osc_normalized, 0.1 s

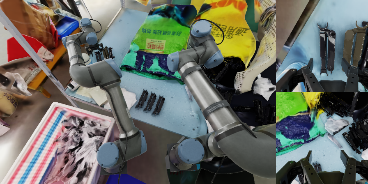R 478 -279 311, 21 -15 -97, -66 -75 -3, 71. L 835 380 70, 0 -1 -100, 24 -97 1, 70. Camera -120 48 1013, 51 -1 -86, -4 -100 -2

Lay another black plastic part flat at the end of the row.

[0.000, 0.000, 0.000, 0.000, 0.000, 0.000, -0.61, 0.000, 0.000, 0.000, 0.000, 0.000, 0.000, -0.58]
